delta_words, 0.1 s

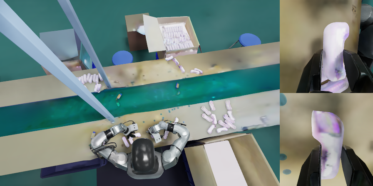R 75 1066 110, -14 99 -7, -90 -16 -41, 23. L -59 1035 91, 54 81 -21, 21 -37 -91, 27. Camera 1117, -1 92 40, 100 2 0

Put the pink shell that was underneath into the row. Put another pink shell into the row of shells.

R left 33 up 14 near 6 tipnear 3 ccw 1 tipleft 6 close 11 L left 11 up 4 near 9 tipaway 5 cw 5 tipright 2 close 7
